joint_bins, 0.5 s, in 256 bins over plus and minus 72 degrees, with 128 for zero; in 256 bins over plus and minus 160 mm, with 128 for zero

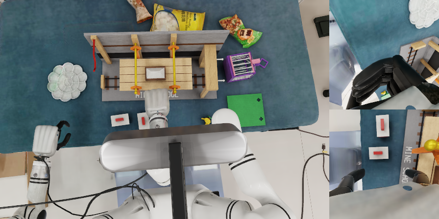R joints 94 -111 51 -103 19 114 -78, 348 38 177, -6 24 -97, 100 1 -6, 79, tips -1 83 135, -11 152 147, -18 70 92, -34 75 80, -51 77 69. L joints -2 -71 -4 -89 98 79 4, 299 355 141, 30 -50 -81, 91 -10 40, 24, tips -2 98 117, 17 122 145, 20 69 88, 37 74 78, 53 78 69. Camera 193 3 1127, 15 -1 -99, -10 -100 0

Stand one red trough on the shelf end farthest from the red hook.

99 120 87 131 97 93 167 226 128 125 130 128 131 127 128 128 128 128 128 128 128 128 128 128 128 128 128 128 128 128 73 128 128 128 128 128 128 128 128 128 128 128 128 128 128 128
